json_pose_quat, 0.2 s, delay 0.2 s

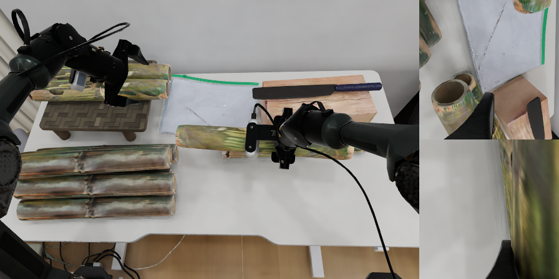R 360 -128 171, 33 2 -94, 94 -9 33, 62. L 452 220 309, 35 -35 -87, 86 -23 45, 87. Camera 0 1 855, 47 7 -88, 3 -100 -6
{"right": {"position": [0.360, -0.128, 0.171], "rotation": [0.105, 0.726, 0.666, 0.133], "gripper": 0.062}, "left": {"position": [0.452, 0.220, 0.309], "rotation": [0.255, 0.784, 0.565, 0.042], "gripper": 0.087}}

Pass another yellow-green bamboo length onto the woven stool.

{"right": {"position": [0.390, -0.045, 0.233], "rotation": [0.172, 0.768, 0.591, 0.179], "gripper": 0.045}, "left": {"position": [0.412, 0.109, 0.309], "rotation": [0.250, 0.802, 0.542, 0.032]}}
